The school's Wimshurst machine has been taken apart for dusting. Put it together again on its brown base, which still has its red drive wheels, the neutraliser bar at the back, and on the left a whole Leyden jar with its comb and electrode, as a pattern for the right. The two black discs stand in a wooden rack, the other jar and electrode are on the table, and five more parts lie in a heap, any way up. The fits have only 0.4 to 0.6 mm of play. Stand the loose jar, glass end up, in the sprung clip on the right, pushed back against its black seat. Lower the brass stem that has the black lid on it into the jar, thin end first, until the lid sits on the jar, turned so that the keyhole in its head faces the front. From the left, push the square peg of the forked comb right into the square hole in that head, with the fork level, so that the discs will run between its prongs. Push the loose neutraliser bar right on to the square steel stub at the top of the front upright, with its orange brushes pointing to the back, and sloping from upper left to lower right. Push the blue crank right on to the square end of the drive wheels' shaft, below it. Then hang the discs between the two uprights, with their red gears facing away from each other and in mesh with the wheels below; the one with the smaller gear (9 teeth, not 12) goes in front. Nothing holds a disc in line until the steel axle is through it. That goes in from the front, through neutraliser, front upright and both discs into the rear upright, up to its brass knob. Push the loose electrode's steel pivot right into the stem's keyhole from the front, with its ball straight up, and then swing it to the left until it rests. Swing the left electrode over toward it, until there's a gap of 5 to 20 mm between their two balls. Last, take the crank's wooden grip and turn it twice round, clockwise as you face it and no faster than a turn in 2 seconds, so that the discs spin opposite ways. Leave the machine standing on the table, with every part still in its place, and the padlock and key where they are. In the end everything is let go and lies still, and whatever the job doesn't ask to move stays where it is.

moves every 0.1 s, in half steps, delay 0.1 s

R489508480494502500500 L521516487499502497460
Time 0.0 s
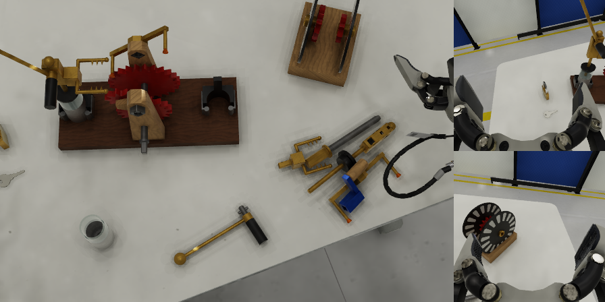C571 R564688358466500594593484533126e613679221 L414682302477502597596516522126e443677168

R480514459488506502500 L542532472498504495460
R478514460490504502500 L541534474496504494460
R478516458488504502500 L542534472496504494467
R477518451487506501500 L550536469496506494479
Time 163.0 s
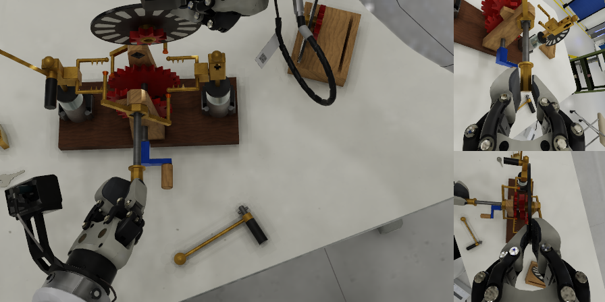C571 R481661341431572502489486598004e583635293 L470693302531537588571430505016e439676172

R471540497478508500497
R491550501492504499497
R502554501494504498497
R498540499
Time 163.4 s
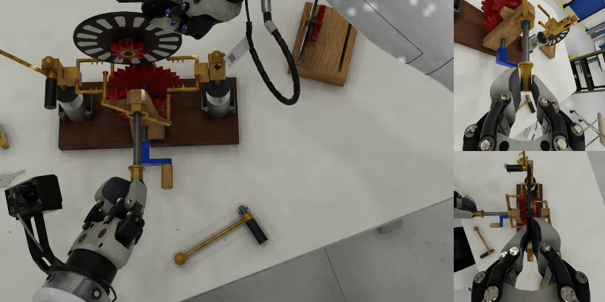C571 R476668340431572496493499600004e576634293 L470693302531537588571430505016e439676172

R500534500
R502530501
R503526499
R503522499
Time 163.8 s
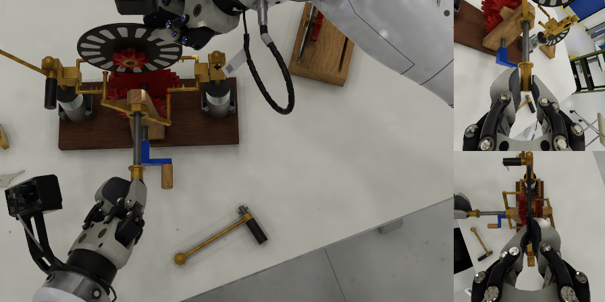C571 R476674341431572496494500600004e576636292 L470693302531537588571430505016e439676172

R503520499
R502522501
R502522501
R503518499
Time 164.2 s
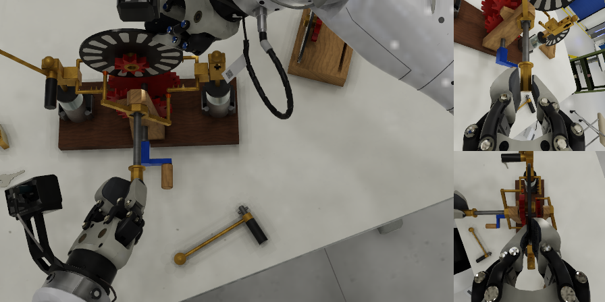C571 R476676341431572496494500600004e576638292 L470693302531537588571430505016e439676172

R503512499e506494502
R502506501e505492504
R507504505
R505502504
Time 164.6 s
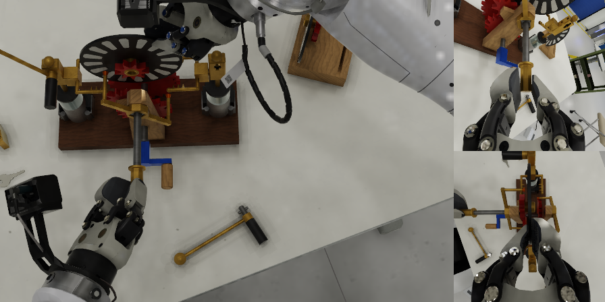C571 R475678340431572495493500600004e577637292 L470693302531537588571430505016e439676172

R503502503
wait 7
R503506499
R503512499
R503516497501498498497
R502516494500498496497
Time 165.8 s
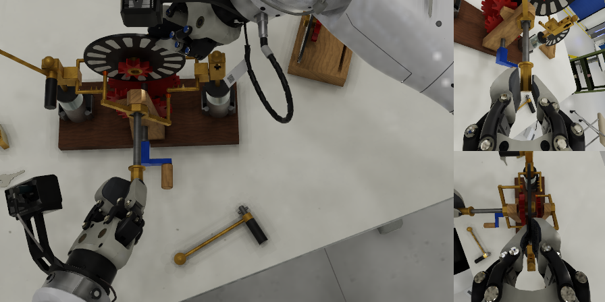C571 R476680341431573496494500600004e577638292 L470693302531537588571430505016e439676172

R502516494
R500516494
R500514496
R500512496
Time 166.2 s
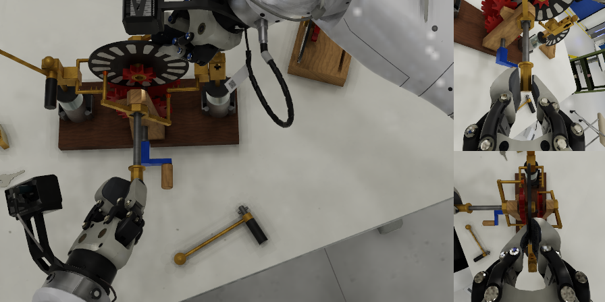C571 R477683340433574496494500600004e577638291 L470693302531537588571430505016e439676172

R500514496
R500518496
R500512496
R500510496e504494502
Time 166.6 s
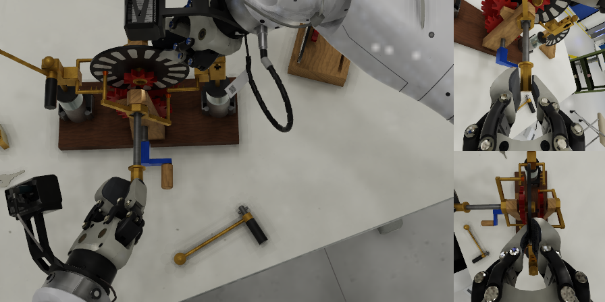C571 R477685340433574496494500600004e577639291 L470693302531537588571430505016e439676172

R501512498e504494502
R503512499
R501512498
R499514497
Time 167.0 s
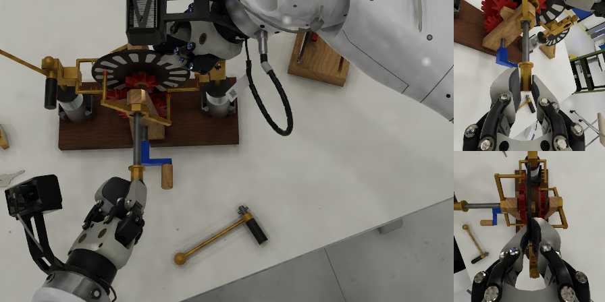C571 R477687339433574496494500600004e578639291 L470693302531537588571430505016e439676172

R498512495
R495508496
R493506495
R492506494
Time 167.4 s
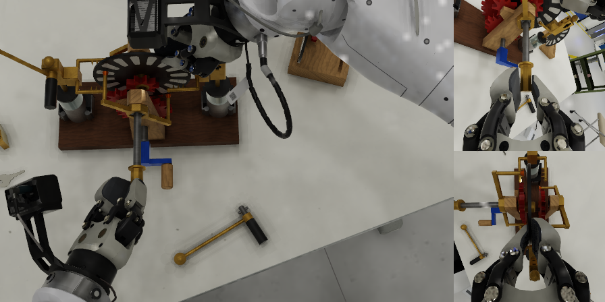C571 R477689339433574496494500600004e578640291 L470693302531537588571430505016e439676172

R491508496
R491508496
R493506495
R495504496e498492504
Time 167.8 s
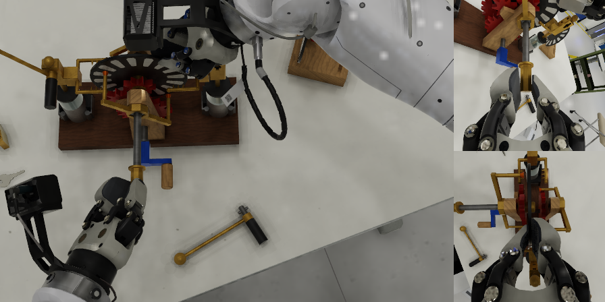C571 R476690339433574496494500600004e577640291 L470693302531537588571430505016e439676172

R495502496e498492504
hold
hold
hold
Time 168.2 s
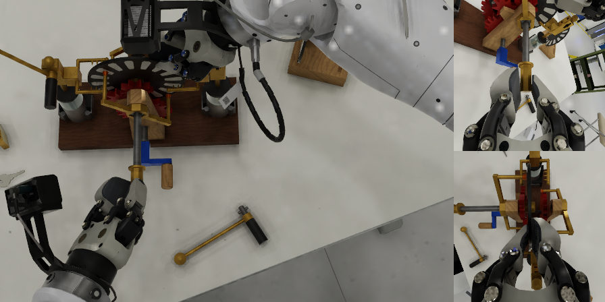C571 R475690339433574495494500600004e577639291 L470693302531537588571430505016e439676172

hold
R502500501
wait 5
L501500503
L501500507
L501500507
L500500504
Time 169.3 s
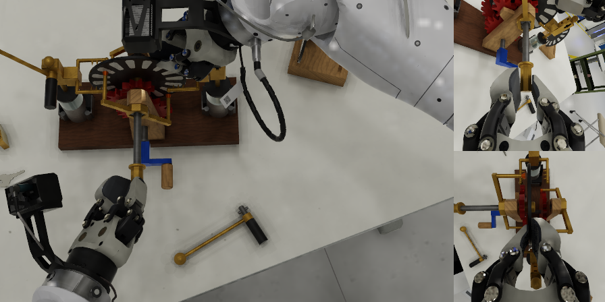C571 R476690339433574495494500600004e577639291 L470693302531537588571430505016e439676172

L500500504
L502500505
L502500505
L500500504
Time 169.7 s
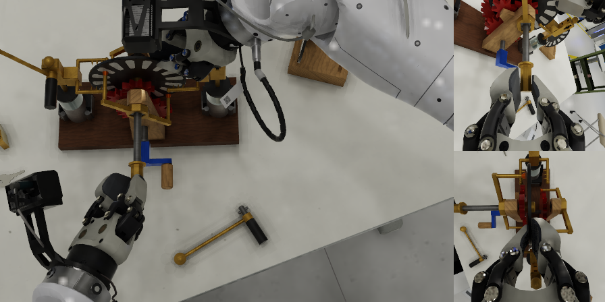C571 R476690339433574495494500600004e577639291 L470693303531537588571430505016e439676173

L500500504
L500500504
Re500488504 L500500504
Re500488504 L500500504
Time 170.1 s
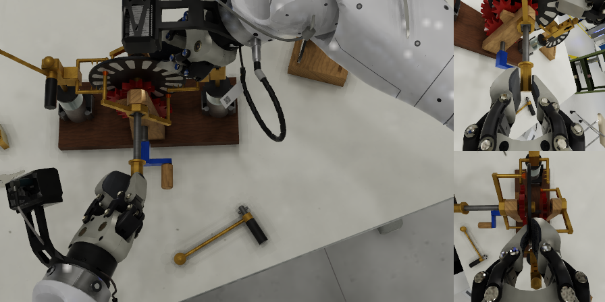C571 R476690339433574495493501600004e577639291 L470693304531537588571430505016e439676174

R501500503502500496497 L502500505
L500500504
R497500503502502501497 L500500506
L501500509
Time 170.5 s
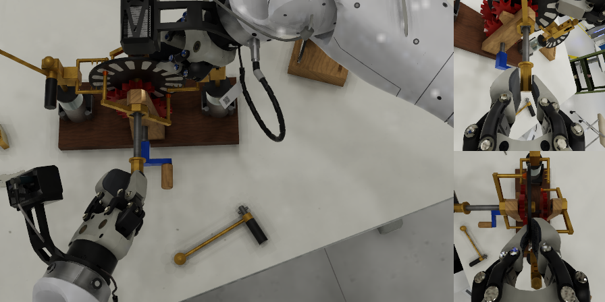C571 R475690339433574496494500600004e577638292 L470693305531537588571430505016e439677175

L501500509
R498502495 L500500511
R497502497 L501500513
L501500513
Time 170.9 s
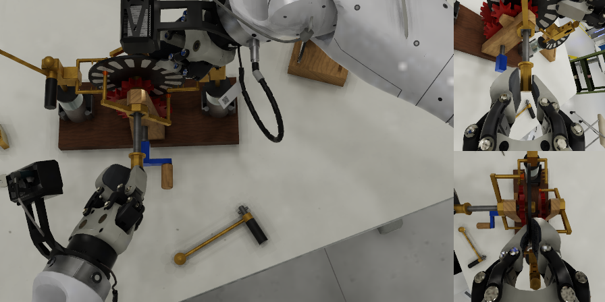C571 R475690339433574497494499600004e577638292 L470693306531537588571430505016e439677176

L501500513
R503498499 L501500513
R504498500 L501498509502502501490
R504498500 L500498504
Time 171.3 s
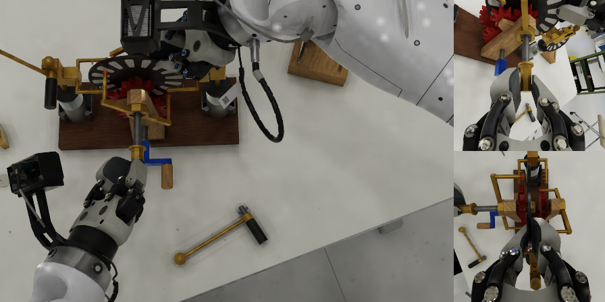C571 R475690339433574496494500600004e577638292 L470693309531537588571430505016e440678178

hold
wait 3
R500500500 L500500500
hold
hold
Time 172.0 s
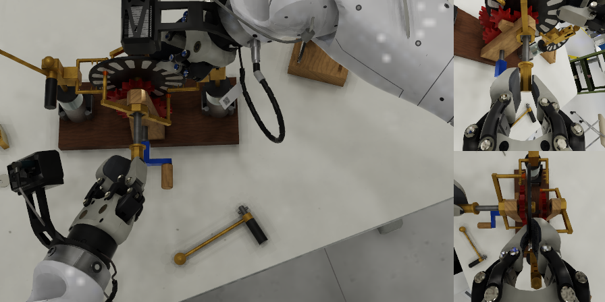C571 R476690339433574496494500600004e578638292 L470693309531536588571430504016e439678179

hold
R501500498
R500500496
R500500496
hold
